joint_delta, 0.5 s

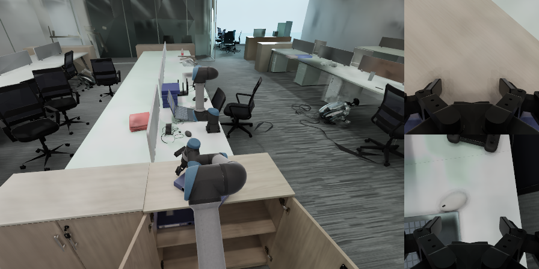R joints -275 -90 107 -121 -91 3, 132 -1341 517, -1 -24 -97, -100 5 0, 85. L joints -179 -40 69 -135 -75 -42, 281 5 426, 29 -24 -93, -65 -76 0, 85. Camera 195 1022 1342, -4 -85 -53, -100 4 0

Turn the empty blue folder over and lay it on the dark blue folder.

R500500500500500501500 L471449603458508471500
